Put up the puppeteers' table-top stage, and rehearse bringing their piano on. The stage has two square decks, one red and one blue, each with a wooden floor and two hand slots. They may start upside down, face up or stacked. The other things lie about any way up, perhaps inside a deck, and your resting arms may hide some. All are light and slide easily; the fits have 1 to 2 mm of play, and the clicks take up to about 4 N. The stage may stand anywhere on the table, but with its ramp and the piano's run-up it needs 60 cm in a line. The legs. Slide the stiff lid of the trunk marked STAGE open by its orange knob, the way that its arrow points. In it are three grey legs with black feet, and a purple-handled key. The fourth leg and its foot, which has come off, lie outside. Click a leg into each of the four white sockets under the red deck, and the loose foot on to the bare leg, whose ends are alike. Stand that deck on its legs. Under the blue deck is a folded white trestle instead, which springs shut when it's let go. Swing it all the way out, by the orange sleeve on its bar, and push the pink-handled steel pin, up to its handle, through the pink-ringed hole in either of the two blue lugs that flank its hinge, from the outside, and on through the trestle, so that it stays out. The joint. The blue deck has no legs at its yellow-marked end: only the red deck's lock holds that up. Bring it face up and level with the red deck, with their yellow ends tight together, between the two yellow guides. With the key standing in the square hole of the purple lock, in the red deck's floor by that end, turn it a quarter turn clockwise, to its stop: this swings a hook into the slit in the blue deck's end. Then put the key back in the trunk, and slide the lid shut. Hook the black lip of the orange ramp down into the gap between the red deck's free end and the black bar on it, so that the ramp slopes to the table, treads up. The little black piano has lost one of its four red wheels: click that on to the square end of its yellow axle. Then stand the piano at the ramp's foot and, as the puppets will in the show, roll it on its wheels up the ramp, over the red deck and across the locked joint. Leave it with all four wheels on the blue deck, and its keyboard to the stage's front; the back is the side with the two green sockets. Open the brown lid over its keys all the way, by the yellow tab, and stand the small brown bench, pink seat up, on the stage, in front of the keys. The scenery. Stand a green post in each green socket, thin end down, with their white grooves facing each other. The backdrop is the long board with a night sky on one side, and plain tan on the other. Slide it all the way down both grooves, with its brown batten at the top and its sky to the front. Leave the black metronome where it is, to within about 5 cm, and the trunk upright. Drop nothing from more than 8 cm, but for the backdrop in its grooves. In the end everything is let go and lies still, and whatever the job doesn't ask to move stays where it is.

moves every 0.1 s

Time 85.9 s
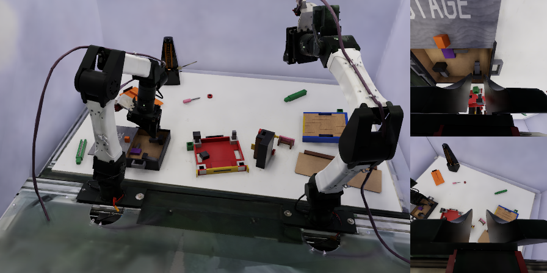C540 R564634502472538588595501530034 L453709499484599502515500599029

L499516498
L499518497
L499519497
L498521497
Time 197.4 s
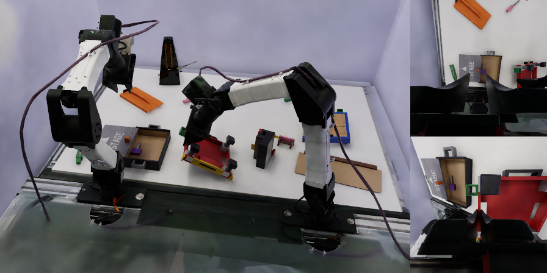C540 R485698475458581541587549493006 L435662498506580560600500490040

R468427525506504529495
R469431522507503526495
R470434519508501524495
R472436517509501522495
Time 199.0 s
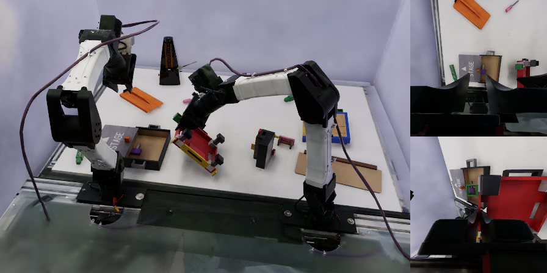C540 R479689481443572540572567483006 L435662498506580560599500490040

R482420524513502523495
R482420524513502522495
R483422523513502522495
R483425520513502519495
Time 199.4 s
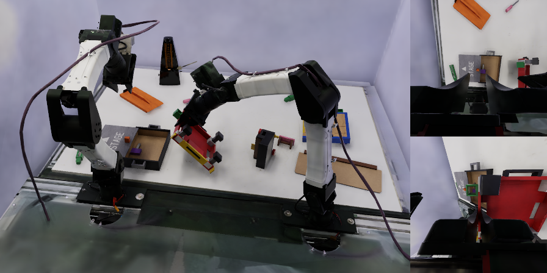C540 R479686483440569541569570481006 L435662498506580560599500490040

R483429516513501518495
R484431515513500517495
R483419521512501523495
R484423520512501522495
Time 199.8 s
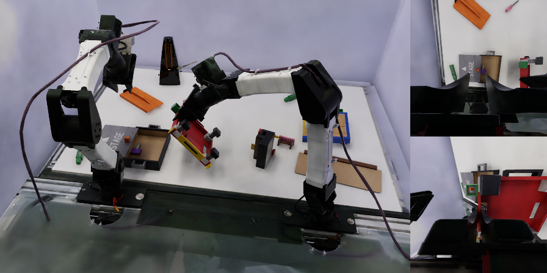C540 R477679485436564543563575483006 L435662498506580560599500490040

R486428522510502522495
R491437522508502521495
R493440522505502521495
R494438524505501523495
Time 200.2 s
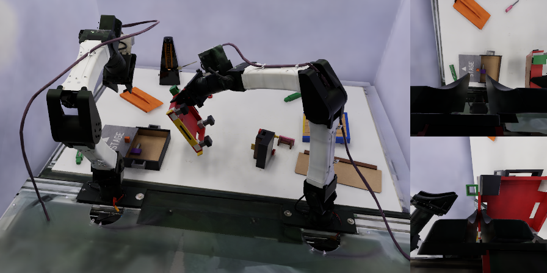C540 R476668490429553546551584483006 L435662498506580560599500490040

R496429524506501525495
R497422523508500526495
R498419521508499527495
R501416519509498527495
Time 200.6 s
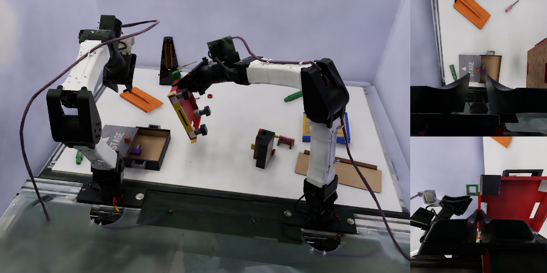C540 R477659497423543548539590481006 L435662498506580560599500490040

R500428512509498522495
R503427510510498522495
R505425509510497522495
R503433507510497519495
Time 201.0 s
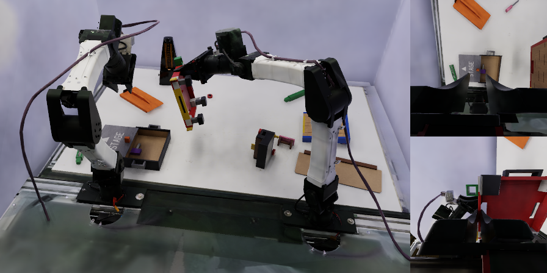C540 R478647501418530549524595482006 L435662498506580560599500490040

R508428509511497520495
R511425508512497521495
R514420507513496523495
R511428504512497520495
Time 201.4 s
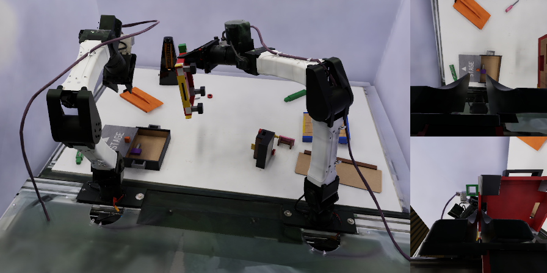C540 R482638506415519549512598484006 L435662498506580560599500490040

R515424502514496520495
R517423500514495520495
R522419500515494521495
R518429499514496517495
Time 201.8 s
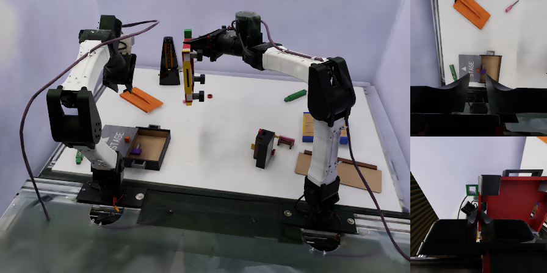C540 R486627509412507548501599487006 L435662498506580560599500490040

R522430497515495517495
R524431494515494516495
R529430495515493517495
R538436501514493516495
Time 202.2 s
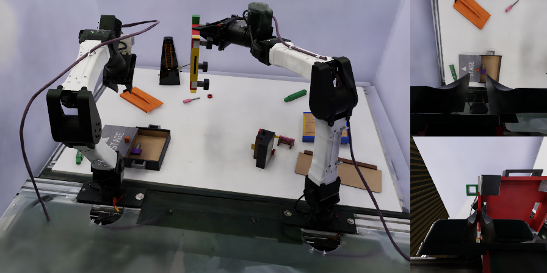C540 R493617511411496545491599491006 L435662498506580560599500490040

R542444503513492515495
R539455502512492512495
R530478507507493508495
R519498511502494504495
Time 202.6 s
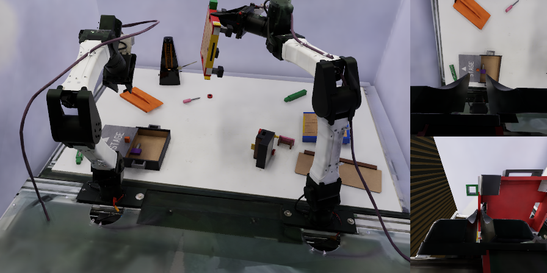C540 R506609514409485540482598496006 L435662498506580560599500490040

R513516517498495502495
R506518517497496501495
R505529522494498500495
R504537523492500499495
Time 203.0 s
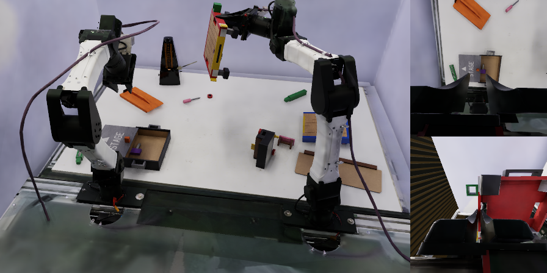C540 R509613517408486536482598491006 L435662498506580560599500490040

R505545526490500498495
R503539523492501498495
R503543525490501498495
R503546523490502497495
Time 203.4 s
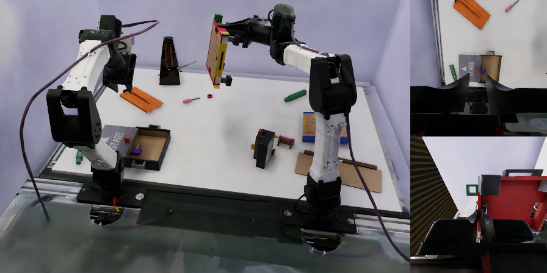C540 R510621521407491536484598484006 L435662498506580560599500490040

R504552523488501497495
R504544520490502497495
R504548520489502497495
R504550518488502497495
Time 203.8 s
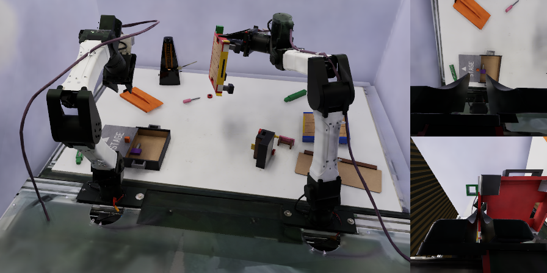C540 R511631524407496537487596476006 L435662498506580560599500490040

R504556518487501496495
R503549517489501497495
R504553516488501497495
R505555513487501496495
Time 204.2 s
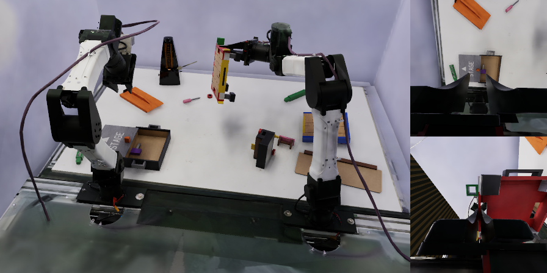C540 R513642527408502538489594467006 L435662498506580560599500490040

R505556510486501496495
R504549509488501497495
R504547508488500497495
R503543507490500497495
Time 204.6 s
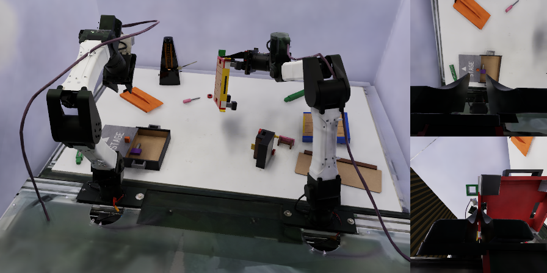C540 R514652528408508539490591459006 L435662498506580560599500490040

R503540506490500497495
R503539504490500497495
R503536504491499498495
R502534504492499498495
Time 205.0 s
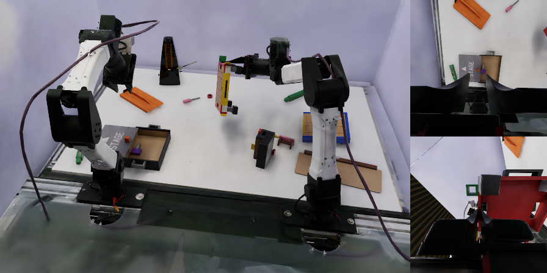C540 R515657529409511539492589455006 L435662498506580560599500490040

R502532503492499498495
R502531502492499498495
R502530501492499499495
R502530502492499499495
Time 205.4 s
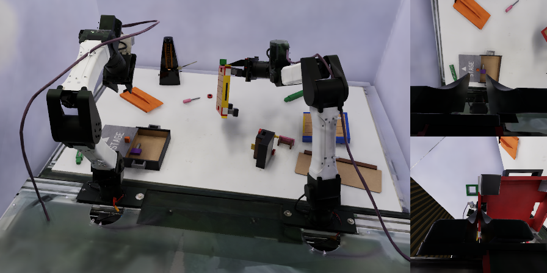C540 R515661529409513539492588453006 L435662498506580560599500490040

R502528502492499499495
R501525502494499499495
R501521501494499499495
R501520501495499499495
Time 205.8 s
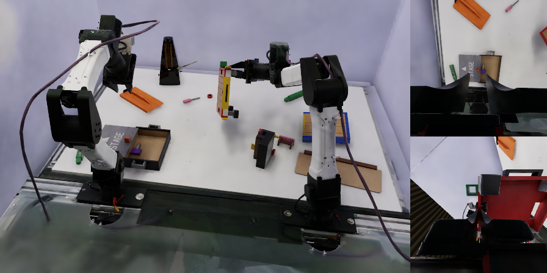C540 R516663530409514539493587451006 L435662498506580560599500490040

R501520501495499499495
R501520501495499499495
R500519500495499499495
R500514499496499500495
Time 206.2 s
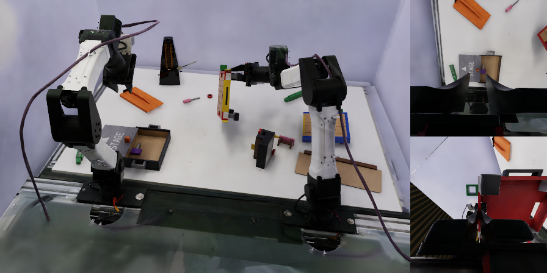C540 R516667530409516538493585448006 L435662498506580560599500490040

R500506499
R499498499
R499495499
R500495499
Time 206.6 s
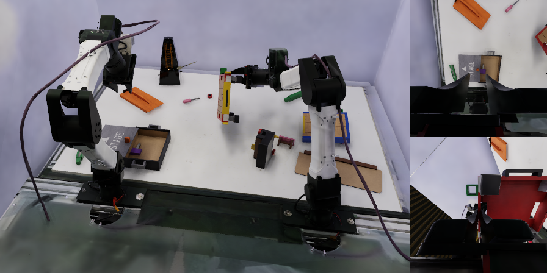C540 R516669530409517537494584446006 L435662498506580560599500490040

R500495500
R500496500
R500496501
R500496501
R500496501
R500496501
R500496501
R500496501 L500500501504505500474
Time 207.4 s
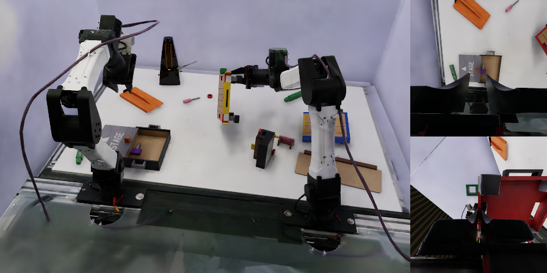C540 R516669530409517537494584446006 L435662498506580560599500490036

R500496501 L501499501508510501474
R500496501 L502499501513515501482
R500497501 L503496501517519502500
R500497500 L507493504519522502500
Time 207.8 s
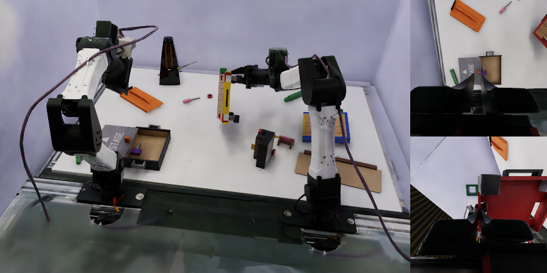C540 R516669530409517537494584446006 L435663497513574566598502478015

R500497500 L512493507520524502500
R500497500 L517494509520525502500
R500498500 L521494509520525503500
R500498500 L525492509521525503500
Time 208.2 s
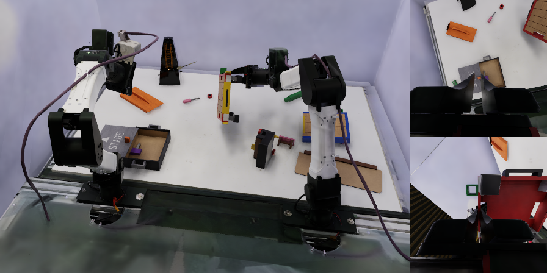C540 R516669530409517537494584447006 L438663497525565572592507461015

R500498500 L528491509522525502500
R500498500 L533492509522525502500
R500498500 L537492509522525502500
R500498500 L541492510522525502500
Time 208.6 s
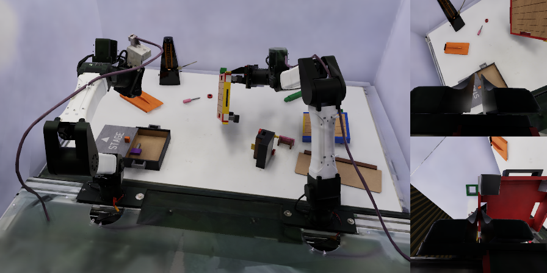C540 R516669530409517537494584447006 L448664499543552574579518442015

R500498500 L542492511522524502500
L543493512522523501500
R500498500 L544494512522522501500
L544496512523522501500
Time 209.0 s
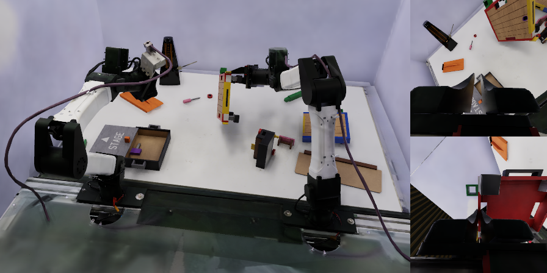C540 R516669530409517537494584447006 L461666501559541570564530429015

R500498500 L544497512523522501500
L543501512523521501500
L543502511524521500500
L542505510524522500500
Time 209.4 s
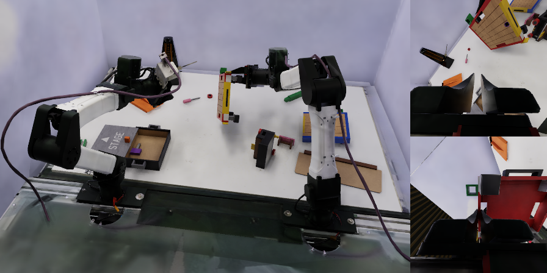C540 R516669530409517537494584447006 L474671503572532561547542422015

L541506509525522499500
L538508509525522499500
L537510506526523498500
L534513505527523498500
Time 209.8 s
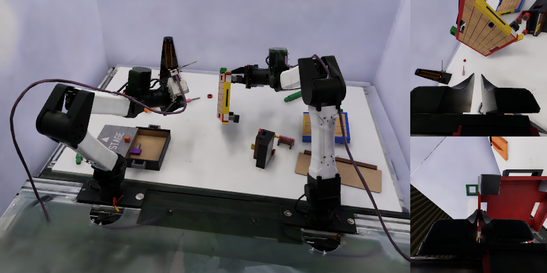C540 R516669530409517537494584447006 L484681506583526549530554421015

L532515503527524498500
L529515501528525497500
L527515500529525497500
L524513498529525497500
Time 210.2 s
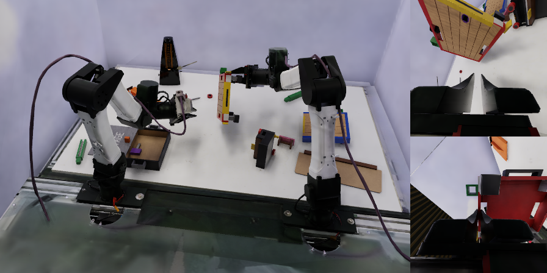C540 R516669530409517537494584447006 L491692508591521536515564425015

L521510497529524497500
L515499497524519496500
L516493498523518496500
L517489501523518496500
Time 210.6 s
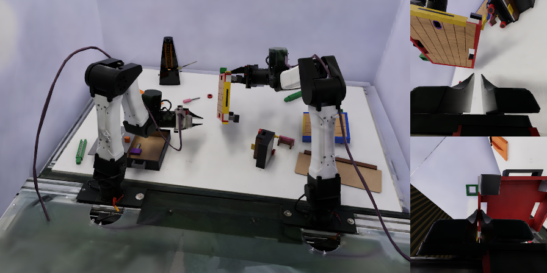C540 R516668530409517537494584447006 L497700506597516520501575434015

L514489503519515497500
L514493502513510498500
L513493500508506498500
L514494501505503499500
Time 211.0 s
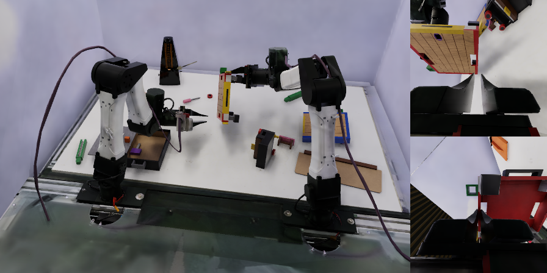C540 R516668530409517537494584447006 L501698507599512511496584446015

L514496501503502499500
L512497503
L510498506
L510499507
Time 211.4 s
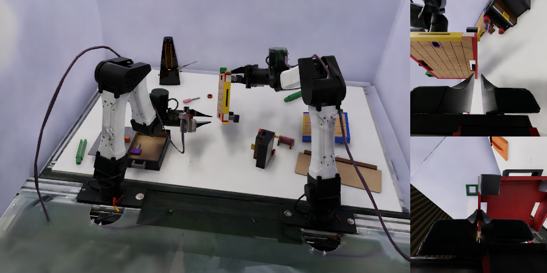C540 R516668530409517537494584447006 L504698506599511509495585447015

L509498506
L506498506
L503498506
L501498506
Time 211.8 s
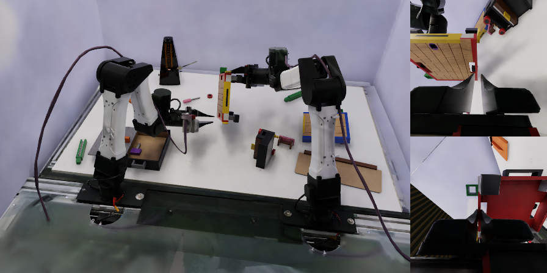C540 R516668530409516537494584447006 L506698506599511509495585448015

L502498505
L502498505
L501498504
L501499502
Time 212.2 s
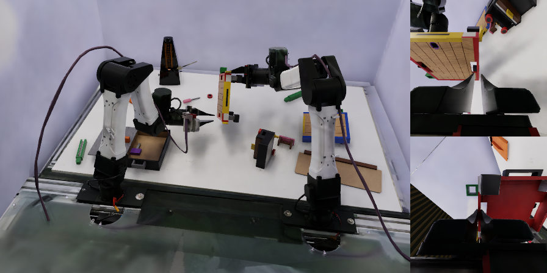C540 R516668530409516537494584447006 L506698508599511510496586448015

hold
hold
hold
L504501500500502499500
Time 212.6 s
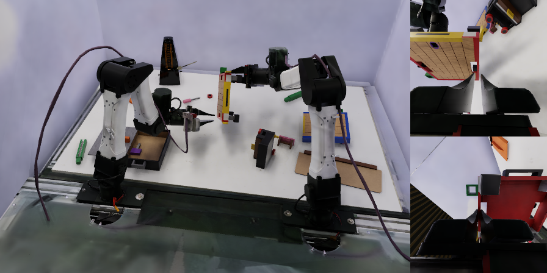C540 R516668530409516537494584447006 L506698508599511510496585448015

L508502501500504498500
L512502501500504498500
L513501498500504498500
L513498496501503498500
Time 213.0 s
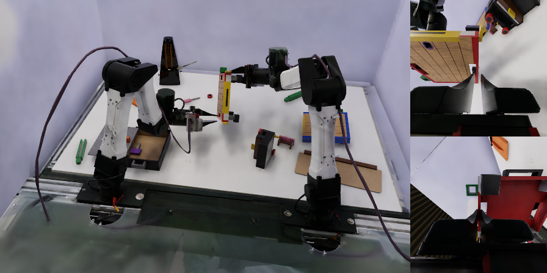C540 R516668530409516537494584447006 L510699509599509508496585448015

L511498497
L509499499
L508500501
L508500501
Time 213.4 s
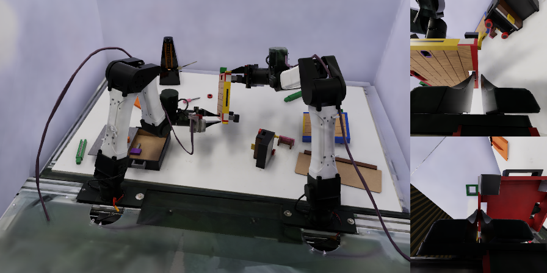C540 R516668530409516537494584447006 L513699508599508506496585448015

L508500501
L505501501
L502501502
hold
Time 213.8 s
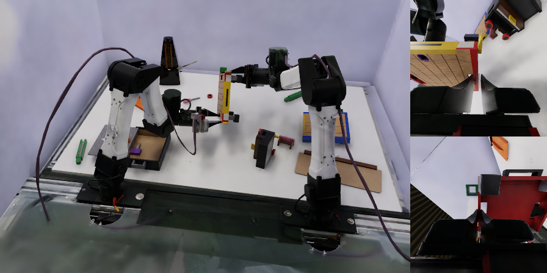C540 R516668530409516537494584447006 L515699508599508506496586448015

hold
hold
hold
L500500500499500501485
L500500500499500501485
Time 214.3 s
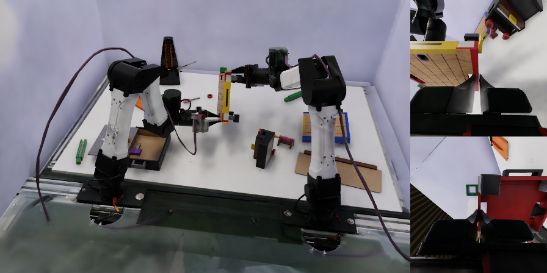C540 R516668530409516537494584447006 L515699508599508506496586448008

L500500500499500500493
hold
L500500500500500500495
L500500500500500500495
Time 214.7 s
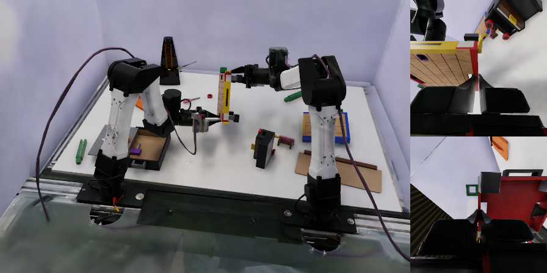C540 R516668530409516537493584447006 L515699508599508506496586448006

hold
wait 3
R500500500500500500514
R500501500500499500513
R500501500500500500511
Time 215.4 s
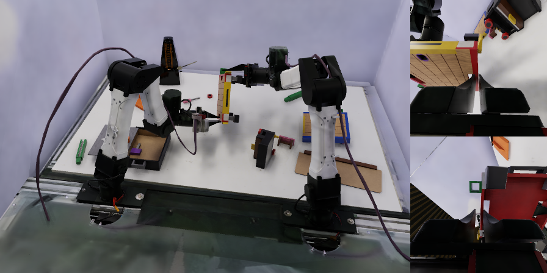C540 R516667530409516537493584447018 L515700508599509506496585447006

R500503500 L500497501
R500503500 L500497501
R500503500 L500497501
R508501496 L500497501
R515499493 L500497501
R528497489501501498500 L500497501
R539496487502502496500 L500498501
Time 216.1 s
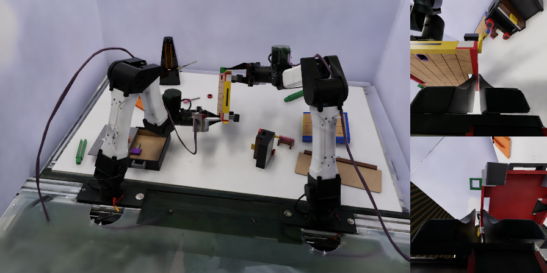C540 R519665528408515537494585448018 L515699508599508506496585448006

R544495492506507491500
R542495498510511487500 L499502499
R539498500512514483500 L499503498
R532511500509514480500 L499498499
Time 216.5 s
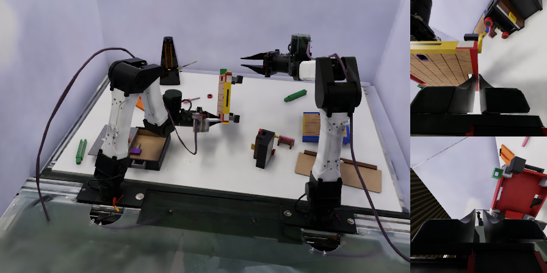C540 R532653527414515549496594465018 L515700508599510506495584446006

R532523500506515478500 L497486499501499501495
R536530500503516476500 L495477500500498503495
R540531498502516475500 L494475500497495509495
R541532495502516474500 L495472501497492513495
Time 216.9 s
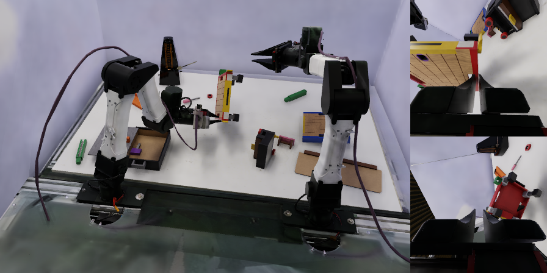C540 R542649527425521563510597479018 L514698508598515509493581441006

R541533491500515473500 L496478502496490517495
R541536489499514472500 L497488502493490521495
R543539486497513471500 L497495503491490523495
R544541483496512470500 L494496504491489524495
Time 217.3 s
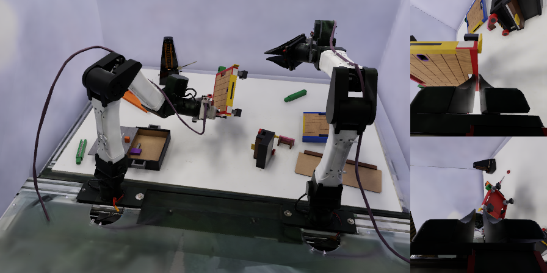C540 R552646524438528573527595487018 L513695508594532515486574434006

R545542479494512470500 L491494503491489523495
R545542476493511469500 L491491502492489523495
R544542472492510469500 L491488501492490522495
R545544470490509469500 L491486501493490522495
